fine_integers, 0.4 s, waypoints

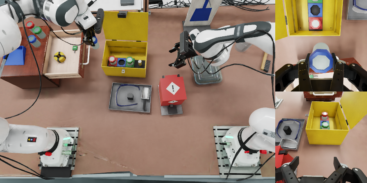R 455 -149 171, 7 70 -71, 99 -10 0, 88. L 516 277 284, -3 -1 -100, -99 10 3, 46. Camera -39 5 1038, 32 4 -95, -1 -100 -5
45495,-14891,17103,-18659,-16882,-7685,8840,51605,27700,28397,20897,-22990,-211,4631

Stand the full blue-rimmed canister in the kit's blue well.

45503,-14898,17089,-18654,-16882,-7687,8790,48018,17190,22872,21111,-23236,47,605
